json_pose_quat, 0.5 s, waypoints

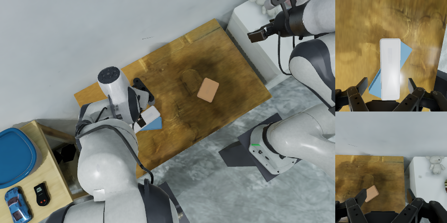R 352 -353 392, 47 0 -88, 3 -100 2, 87. L 374 146 101, -20 -2 -98, -97 -10 20, 88. Camera 125 140 1103, 20 -12 -97, -51 -86 0
{"right": {"position": [0.352, -0.353, 0.392], "rotation": [0.005, 0.970, 0.017, 0.242], "gripper": 0.087}, "left": {"position": [0.374, 0.146, 0.101], "rotation": [0.076, 0.740, -0.665, -0.070], "gripper": 0.088}}

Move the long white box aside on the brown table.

{"left": {"position": [0.361, 0.143, 0.048], "rotation": [0.076, 0.740, -0.664, -0.070]}}
